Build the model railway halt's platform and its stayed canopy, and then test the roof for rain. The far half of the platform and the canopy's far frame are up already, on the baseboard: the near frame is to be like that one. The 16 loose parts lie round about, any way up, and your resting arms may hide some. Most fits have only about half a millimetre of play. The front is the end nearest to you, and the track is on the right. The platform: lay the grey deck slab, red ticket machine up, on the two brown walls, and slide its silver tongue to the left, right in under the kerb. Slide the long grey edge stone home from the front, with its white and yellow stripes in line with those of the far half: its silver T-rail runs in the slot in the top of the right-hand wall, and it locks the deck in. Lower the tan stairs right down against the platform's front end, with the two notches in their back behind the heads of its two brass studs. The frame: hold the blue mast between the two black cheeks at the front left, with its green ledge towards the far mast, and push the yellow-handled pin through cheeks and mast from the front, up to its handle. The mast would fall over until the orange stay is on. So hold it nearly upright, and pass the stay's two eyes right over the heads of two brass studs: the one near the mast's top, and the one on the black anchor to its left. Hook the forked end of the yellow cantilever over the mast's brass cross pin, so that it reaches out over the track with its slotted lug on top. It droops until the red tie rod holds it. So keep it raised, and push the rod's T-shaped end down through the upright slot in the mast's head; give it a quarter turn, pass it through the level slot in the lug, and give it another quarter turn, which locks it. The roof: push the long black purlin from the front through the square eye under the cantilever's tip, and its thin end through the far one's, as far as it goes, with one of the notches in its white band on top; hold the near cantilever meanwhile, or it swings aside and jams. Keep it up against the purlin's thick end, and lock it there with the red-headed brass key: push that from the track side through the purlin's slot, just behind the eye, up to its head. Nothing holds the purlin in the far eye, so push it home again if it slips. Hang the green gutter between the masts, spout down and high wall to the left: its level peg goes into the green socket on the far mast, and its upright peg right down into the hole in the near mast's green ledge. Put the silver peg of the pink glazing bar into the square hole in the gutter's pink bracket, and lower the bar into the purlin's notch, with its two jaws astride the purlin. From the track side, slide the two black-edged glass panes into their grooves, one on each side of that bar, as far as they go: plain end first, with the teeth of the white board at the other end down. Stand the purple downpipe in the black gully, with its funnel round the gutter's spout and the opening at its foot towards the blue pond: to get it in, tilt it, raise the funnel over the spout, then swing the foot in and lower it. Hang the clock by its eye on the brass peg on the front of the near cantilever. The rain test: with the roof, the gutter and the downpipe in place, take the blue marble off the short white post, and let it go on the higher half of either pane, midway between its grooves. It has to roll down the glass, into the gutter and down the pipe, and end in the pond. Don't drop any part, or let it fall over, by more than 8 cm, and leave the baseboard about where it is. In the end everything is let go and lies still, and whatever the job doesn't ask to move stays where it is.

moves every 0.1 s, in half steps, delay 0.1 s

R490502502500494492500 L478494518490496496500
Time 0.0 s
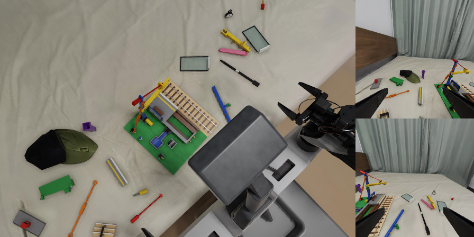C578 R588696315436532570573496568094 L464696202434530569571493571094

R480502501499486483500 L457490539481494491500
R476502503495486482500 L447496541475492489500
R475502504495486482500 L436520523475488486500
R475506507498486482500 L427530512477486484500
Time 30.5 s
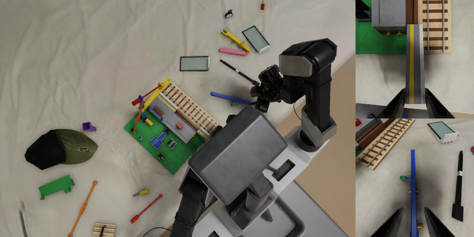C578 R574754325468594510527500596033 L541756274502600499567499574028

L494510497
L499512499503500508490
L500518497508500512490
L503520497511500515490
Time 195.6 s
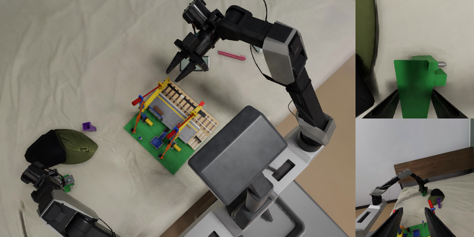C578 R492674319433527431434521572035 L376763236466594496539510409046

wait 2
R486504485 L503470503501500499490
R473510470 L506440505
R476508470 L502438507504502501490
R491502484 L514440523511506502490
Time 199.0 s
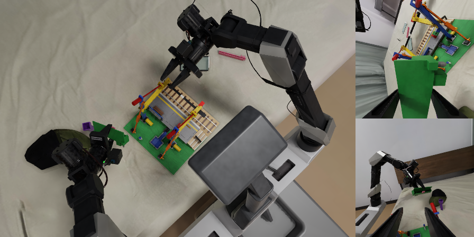C578 R488676314433526430434521572035 L447700285517564575498576435046

L564460536521516492490
L564462536519516490490
L567462539519518490490
L564464539519518493490
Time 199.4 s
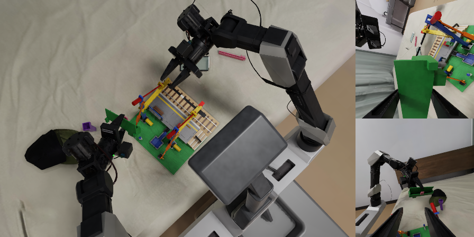C578 R488676314433526430434521572035 L458692292529552580496584446046

L564466539518516492490
L564466539519516490490
L561468536518516492490
L542480525512510495490
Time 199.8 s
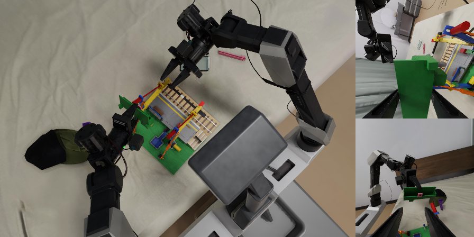C578 R488676314433526430434521572035 L469686299538541583495590458046

L535482521510510495490
L535484518510510495490
L532484518510508495490
L530486514507508495490
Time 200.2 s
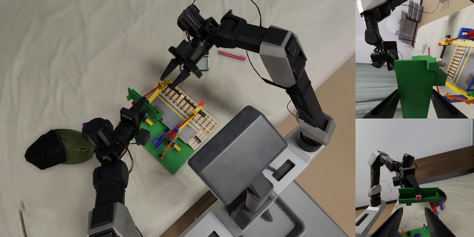C578 R488676314433526430434521572035 L475683303543534583495593464046

L525490511507506495490
L520488510507506495490
L519492509504506496490
L520494507503504497490
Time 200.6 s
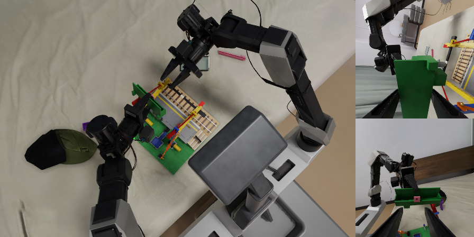C578 R488676314433526430434521572035 L477682305546531583496594467046

L519490509505504497490
L517490508505506497490
L512494505
L509496502
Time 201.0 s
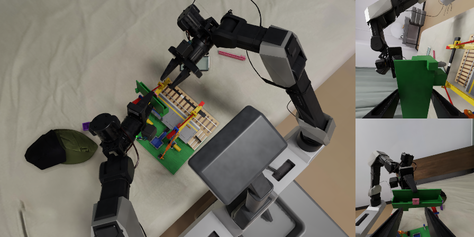C578 R488676314433526430434521572035 L480681306548528583496595470046

L506496500
L506496500
L506496500
L506496500
L506496500
L503498500
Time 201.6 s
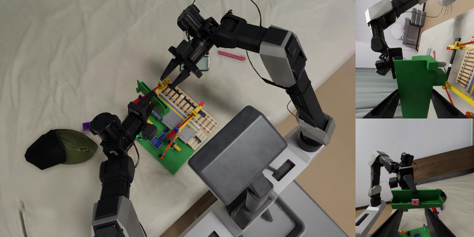C578 R488676314433526430434521572035 L480681306549528583496595470046

hold
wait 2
R488506489
R478512480501500501500
R476512473
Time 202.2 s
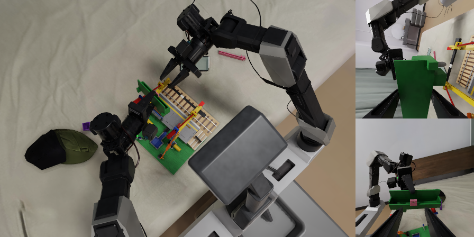C578 R487676314432527431435521573035 L480681306549528583496595470046

R480512474
R483512480
R486510482
R488508486
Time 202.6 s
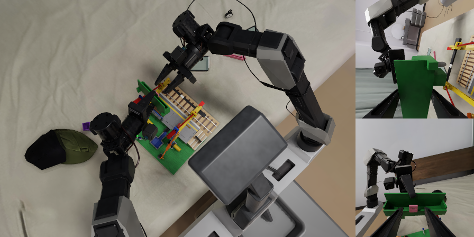C578 R484677310432526431434520573035 L480681306549528583496595470046

R489508488
R488510486
R486510485
R491510486
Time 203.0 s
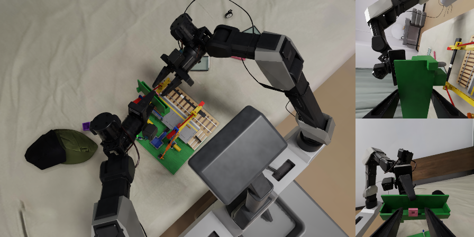C578 R482678309432526431434519573035 L480681306549528583496595470046

R494508492499500499466
R497506495499500499466
R497504495500498500480
R497504497501500501486
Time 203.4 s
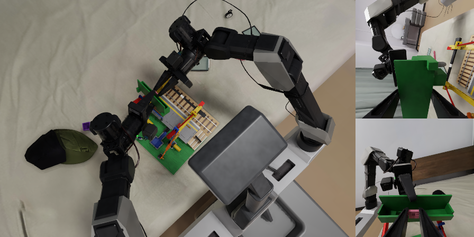C578 R481678308432526431434520573015 L480681306549528583496595470046

R498504496500500500486
R498502496500500500486
R497502497
R497502497
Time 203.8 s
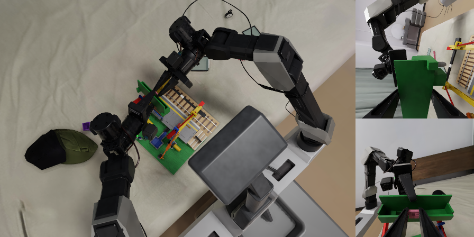C578 R481679308432526431435521573015 L480681306549528583496595470046

R497502497
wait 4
L501498501500500500514
L501498501500500500514
L503498500500500500511
R506496505
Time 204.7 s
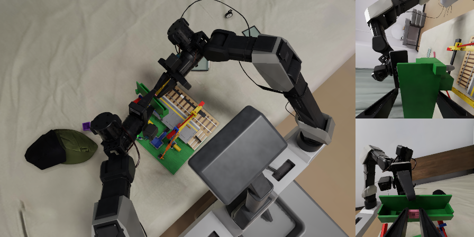C578 R480680307433527431434520572015 L481681306549528582496595470059

R505494507
R503494505
R503498505
R525520514507496493490 L486496482
R544540523515494486490 L477490463
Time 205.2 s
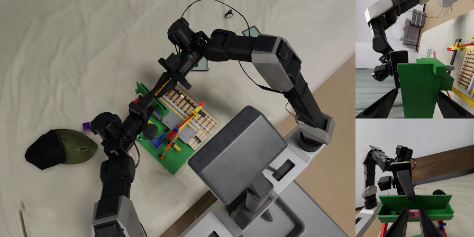C578 R482680307434528431433518572015 L481681306550528582497595470059

R547546529513496482490 L467484456
R547552526512492481490 L465492458497494497500
R550552526510488482490 L470510459490492491500
R548550524509488481490 L472518462489492488500
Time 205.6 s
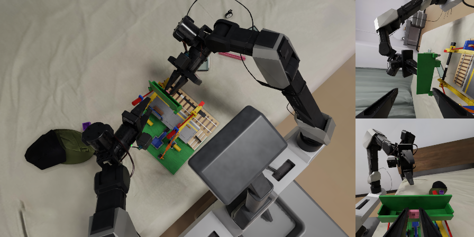C578 R492689312442542430429516569015 L476679298549528582500595468059

R527556508506492484490 L475532464485490481500
R505556491502492489490 L477546466479486476500
R487550472500494494490 L477556466477486474500
R474542463 L478556464477486474500
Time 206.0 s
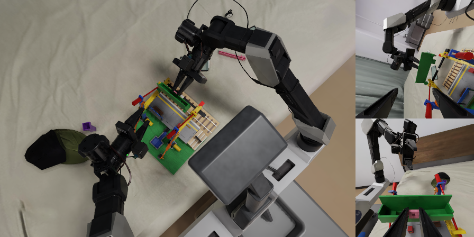C578 R495699313448549430428519566015 L473687291548530582518588457059

R469540456 L477558466476486473500
R469540456 L478558464476486473500
R471540458 L477558466476486473500
R470540459 L478560464477486471500
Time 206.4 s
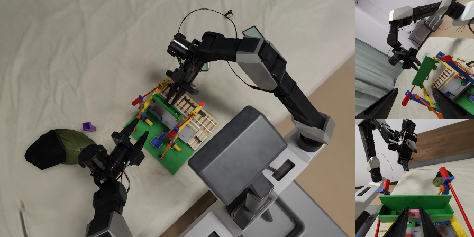C578 R489707306448549430428519566015 L470696285547533582539575447059

R482526473 L477560466477486471500
R492512485 L478562464476486473500
R498502496 L478560464476486473500
R499496499 L478560464474486472500
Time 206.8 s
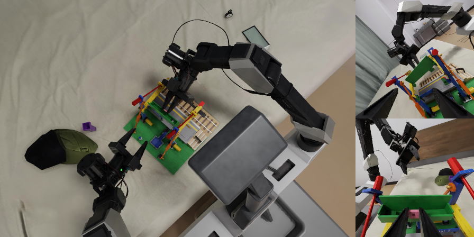C578 R487712302450549429427521565015 L467706279547536581558557441059

R497496500 L478560464474486472500
R497494500 L478560464477486471500
R499496499 L478560464477486471500
L478562464474486472500
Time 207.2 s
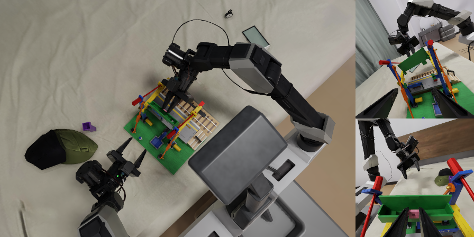C578 R486711303449549429427520566015 L464716272547538579572535440059

L481556467476486473500
L484550470480488477500
L486542474485490481500
L491526484491494489500
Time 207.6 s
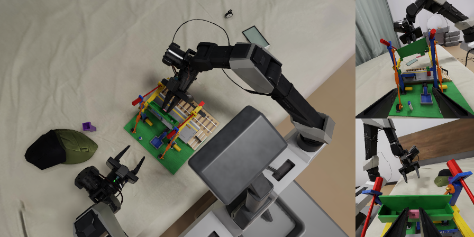C578 R486711302449549429427520566015 L462724268548541578580517442059

L491522486491494492500
L491520486491494489500
L492520485491494489500
L494520486492496490500
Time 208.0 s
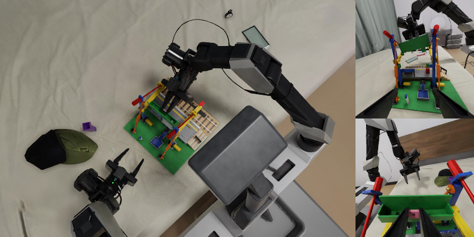C578 R486711302449549429427520566015 L460728266548541577583508444059

L494518486492496490500
L492520488491496492500
L492518488493496493500
L494512492496496496500
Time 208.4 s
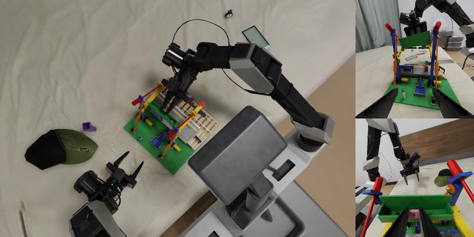C578 R486711302449549429427520566015 L460731264549542576584501445059

L494508495
L496504496
L497504495
L497504495
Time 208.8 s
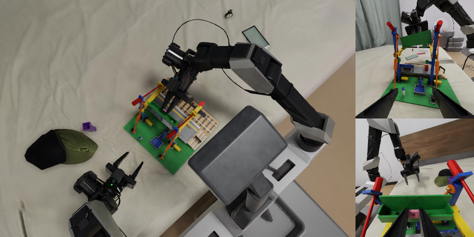C578 R486711302449549429427520566015 L459731264549542576584501446059

L496504496
L497502497
hold
hold
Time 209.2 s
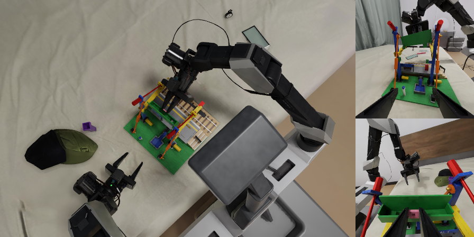C578 R486711302449549429427520566015 L459732263548543577585500447059

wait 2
R494506495
R487512488
R486520485
R489524485
R492532488
